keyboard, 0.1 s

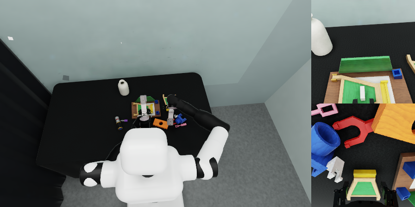R 107 1194 651, 1 94 35, -100 0 3, 67. L -84 1177 632, -6 64 76, 100 -1 9, 25. Camera 1238, 0 87 50, 100 0 0

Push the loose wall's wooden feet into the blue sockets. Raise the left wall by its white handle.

R> d1 f7 w3 x1 L> a1 f5 w6 x1
